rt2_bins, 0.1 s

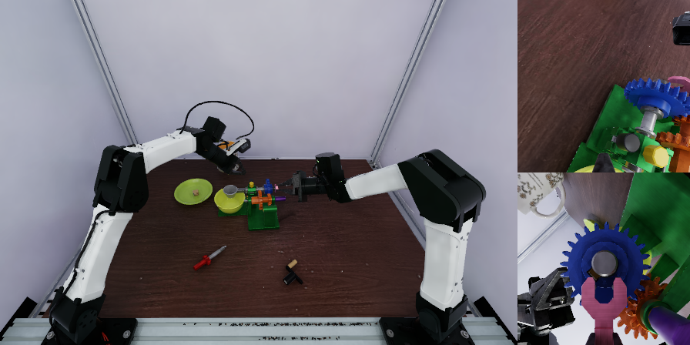R 403 -72 128, 31 88 -36, -71 -3 -70, 11. L 476 58 138, 16 -69 -71, -82 -49 29, 0. Camera -171 6 665, 77 -1 -63, 0 -100 1

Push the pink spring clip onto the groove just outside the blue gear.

0 128 129 128 128 128 128 255 128 128 128 128 128 128 255
